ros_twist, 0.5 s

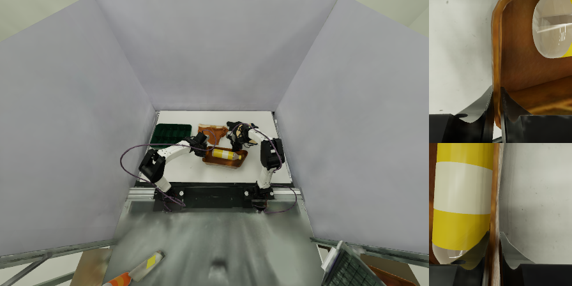R 305 -143 69, -10 68 -72, 96 -13 -26, 8. L 258 73 75, 27 -28 -92, -28 -94 21, 7. Camera -164 -13 964, 52 1 -86, 0 -100 -1

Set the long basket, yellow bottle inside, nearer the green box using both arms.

right_twist: {linear: {x: 0.013, y: 0.045, z: -0.041}, angular: {x: -0.03, y: -0.07, z: 0.31}}
right_gripper: {position: 0.000}
left_twist: {linear: {x: -0.053, y: 0.025, z: -0.049}, angular: {x: -0.01, y: -0.07, z: 0.30}}
left_gripper: {position: 0.000}
